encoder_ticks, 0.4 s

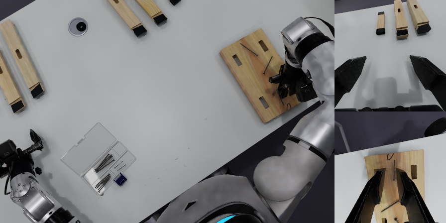R joints -64 -86 100 29 -93 -81 -31, 103 -362 54, -39 8 -92, 25 97 -2, 21. L joints -25 27 7 28 -5 30 -20, 415 278 32, 84 -1 -53, -8 -99 -10, 85. Camera 142 -9 773, 14 -10 -98, -58 -81 0
1319,1072,3190,2378,987,1128,1691,21,1759,2359,2131,2367,1989,2385,1826,85

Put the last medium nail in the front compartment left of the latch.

1357,1081,3180,2376,1040,1173,1733,14,1759,2359,2131,2367,1989,2385,1826,85
